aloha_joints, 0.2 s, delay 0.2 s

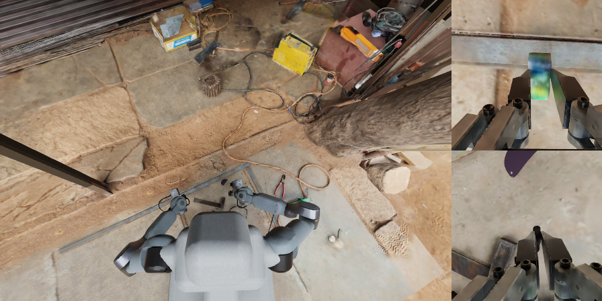R joints -31 49 -51 96 98 -22 43, 358 -75 68, 25 24 -94, 17 -96 -20, 7. L joints 72 -52 2 -98 -86 17 -59, 332 292 46, 31 17 -94, 48 -88 0, 18. Camera 39 -10 1528, 41 -2 -91, -3 -100 1
[1.249, -0.901, 0.026, -1.710, -1.507, 0.302, -1.031, 0.18, -0.546, 0.852, -0.892, 1.681, 1.718, -0.376, 0.742, 0.07]

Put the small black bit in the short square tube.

[1.398, -0.786, -0.023, -1.771, -1.520, 0.242, -0.944, 0.00, -0.567, 0.803, -0.981, 1.738, 1.493, -0.326, 0.599, 0.00]
